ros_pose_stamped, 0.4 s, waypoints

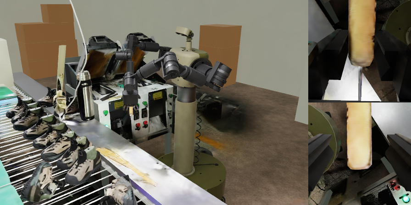R 408 -28 236, 4 14 -99, 96 -28 0, 55. L 427 37 210, -13 -48 -87, -96 27 0, 26. Camera 863 1675 897, -32 -88 -34, -94 34 0
right_pose: {position: {x: 0.4083, y: -0.0277, z: 0.2359}, orientation: {x: -0.798, y: -0.598, z: -0.059, w: 0.042}}
right_gripper: {position: 0.0549}
left_pose: {position: {x: 0.4269, y: 0.0369, z: 0.2100}, orientation: {x: 0.584, y: -0.770, z: 0.156, w: 0.205}}
left_gripper: {position: 0.0262}

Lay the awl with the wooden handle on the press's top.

right_pose: {position: {x: 0.4080, y: -0.0283, z: 0.2312}, orientation: {x: -0.801, y: -0.595, z: -0.060, w: 0.042}}
right_gripper: {position: 0.0554}
left_pose: {position: {x: 0.4268, y: 0.0369, z: 0.2100}, orientation: {x: 0.584, y: -0.770, z: 0.155, w: 0.205}}
left_gripper: {position: 0.0000}
